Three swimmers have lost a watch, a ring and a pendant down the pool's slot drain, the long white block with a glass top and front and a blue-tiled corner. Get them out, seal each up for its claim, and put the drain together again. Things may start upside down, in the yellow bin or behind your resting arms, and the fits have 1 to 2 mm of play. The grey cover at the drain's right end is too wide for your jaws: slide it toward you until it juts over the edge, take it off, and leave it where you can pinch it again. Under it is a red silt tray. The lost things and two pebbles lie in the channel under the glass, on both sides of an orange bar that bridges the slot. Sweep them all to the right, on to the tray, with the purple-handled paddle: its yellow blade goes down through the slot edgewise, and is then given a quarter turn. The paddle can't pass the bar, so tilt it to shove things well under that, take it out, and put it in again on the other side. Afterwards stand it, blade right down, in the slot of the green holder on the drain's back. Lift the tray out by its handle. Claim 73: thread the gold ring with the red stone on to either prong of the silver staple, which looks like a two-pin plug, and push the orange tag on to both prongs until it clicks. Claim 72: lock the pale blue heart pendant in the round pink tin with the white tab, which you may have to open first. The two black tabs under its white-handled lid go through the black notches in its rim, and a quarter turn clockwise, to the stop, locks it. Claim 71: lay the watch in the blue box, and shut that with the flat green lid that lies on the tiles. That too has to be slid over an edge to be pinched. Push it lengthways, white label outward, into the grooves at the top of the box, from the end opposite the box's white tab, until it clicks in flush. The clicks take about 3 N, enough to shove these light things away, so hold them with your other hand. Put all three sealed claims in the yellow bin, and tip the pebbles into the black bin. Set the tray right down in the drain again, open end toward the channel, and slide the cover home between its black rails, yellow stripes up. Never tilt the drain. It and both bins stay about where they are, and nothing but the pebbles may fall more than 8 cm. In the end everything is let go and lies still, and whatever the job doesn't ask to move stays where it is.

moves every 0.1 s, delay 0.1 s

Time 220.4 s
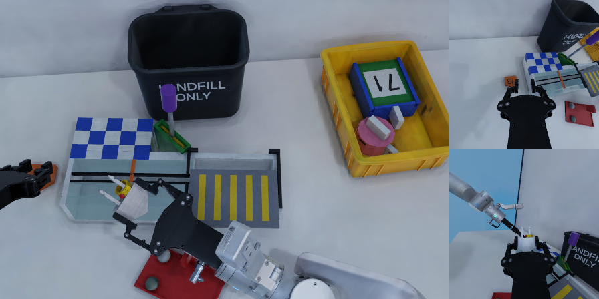C559 R469648319414473543549483586046e586627255 L427667341523559578597483484031e376593227

L488518506502493508500
L490519505501493508500e505512509
L493512504501495505500e503510505
L497510503501497503500
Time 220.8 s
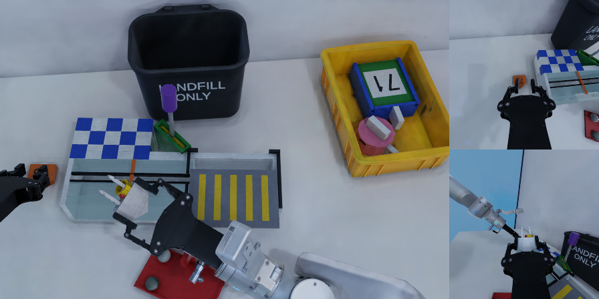C559 R469648319414473543549483586046e586627255 L424673343511558580599493492031e378596230

L496509504501497504500
L498510504501497503500
L498509504500498502500
L497509503500498503500
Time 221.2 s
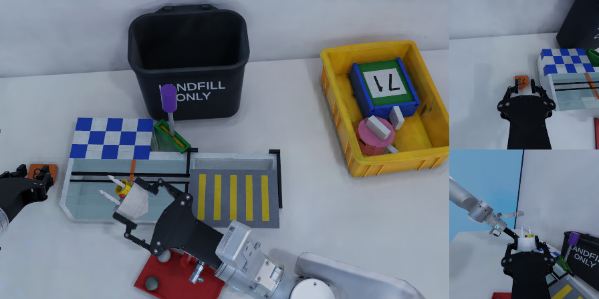C559 R469648319414473543549483586046e586627255 L423675344507558581600496495031e379598232

L497508503500497503500
L498508502500498502500
L498506502
L498503501
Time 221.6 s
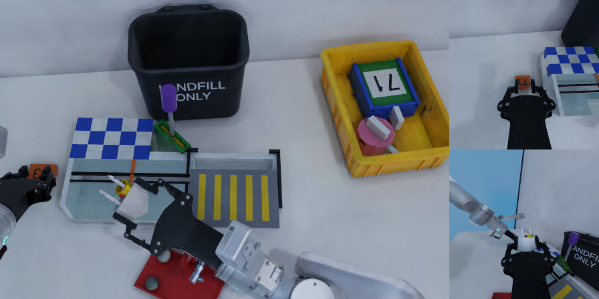C559 R469648319414473543549483586046e586627255 L422678345503558582600499497031e381599234

hold
hold
hold
L499500501500499501530
L499500501500499501530
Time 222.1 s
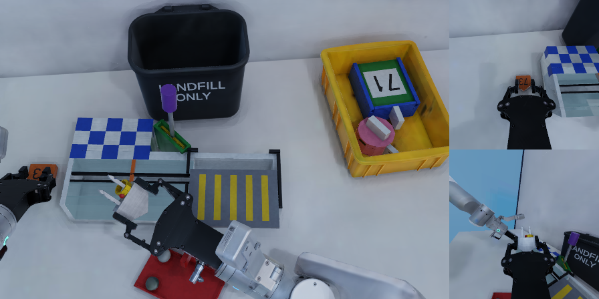C559 R469648319414473543549483586046e586627255 L422678345502558582600500498048e381599235

L500501500500500500521
L499501500500500500505
hold
hold
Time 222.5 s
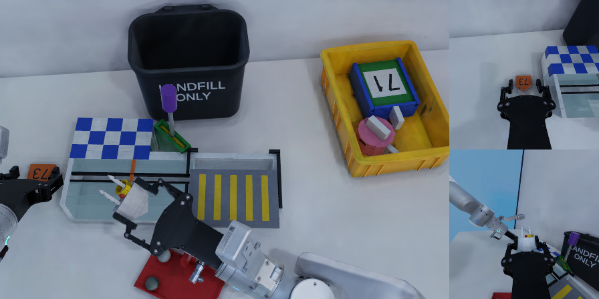C559 R469648319414473543549483586046e586627255 L422678345502558582600500498060e381600235

hold
L499504504
L498507507501499500500
L499510507
L499510506
L500508505
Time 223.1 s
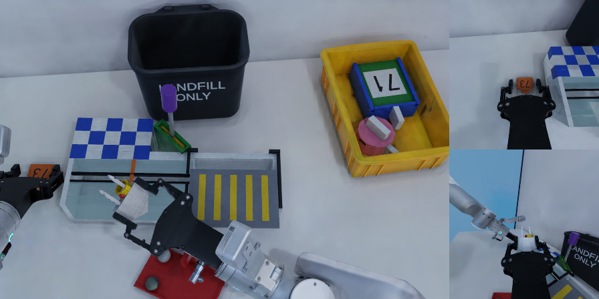C559 R469648319414473543549483586046e586627255 L422681348501557582600500499060e383601237

L500507504
L501507503
L500508503
L500508503
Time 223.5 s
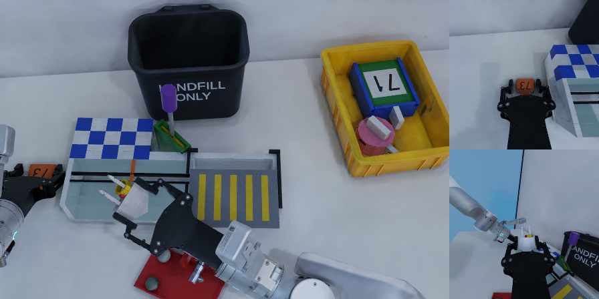C559 R469648319414473543549483586046e586627255 L421684349501557582600500499060e384602239

L500506502
L501502500
L501500500
hold
